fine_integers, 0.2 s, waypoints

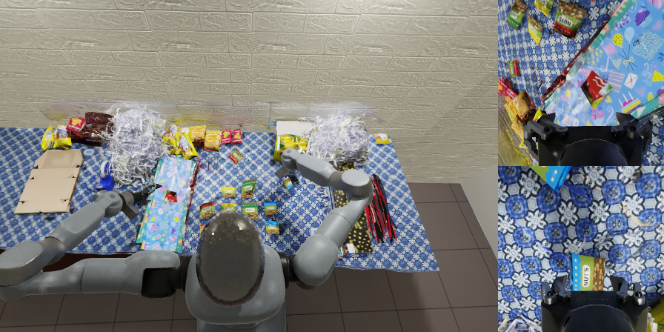R 522 -301 23, 7 -13 -99, 84 54 -1, 72. L 420 402 161, 49 -33 -81, -50 65 -57, 101. Camera -90 -27 1339, 48 -3 -88, -4 -100 1
52240,-30066,2324,14428,26539,-1223,7237,41953,40206,16083,-9397,25177,-7141,10137

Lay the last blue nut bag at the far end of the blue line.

52102,-30430,1053,14333,26624,-1083,6436,41968,40223,16091,-9404,25169,-7145,10156
